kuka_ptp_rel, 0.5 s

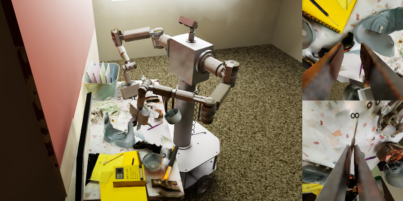R joints -15 53 -110 -94 -68 -4, 388 -137 111, -7 34 -94, -96 23 16, 5. L joints -1 65 -81 -95 80 -63, 561 173 201, 4 -19 -98, 11 -97 20, 28. Camera 1212 1299 1289, -46 -68 -56, -83 56 0

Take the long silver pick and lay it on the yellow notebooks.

R: PTP_REL {A1 14.13, A2 2.68, A3 10.29, A4 28.40, A5 -12.10, A6 -41.08}
R: GRIP(0.0)
L: PTP_REL {A1 -10.04, A2 3.80, A3 -12.38, A4 -5.70, A5 0.90, A6 17.88}
L: GRIP(27.5)
